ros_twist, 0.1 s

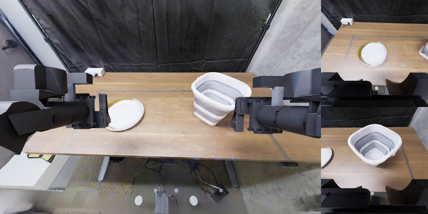R 330 -247 206, 71 1 -70, 0 -100 -1, 74. L 336 255 213, 72 0 -69, 2 -100 1, 74. Camera 100 25 544, 68 3 -73, 2 -100 -2

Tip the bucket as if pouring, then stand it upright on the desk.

right_twist: {linear: {x: 0.030, y: -0.017, z: 0.055}, angular: {x: 0.08, y: -0.01, z: -0.33}}
right_gripper: {position: 0.074}
left_twist: {linear: {x: 0.000, y: 0.000, z: 0.000}, angular: {x: 0.00, y: 0.00, z: 0.00}}
left_gripper: {position: 0.074}
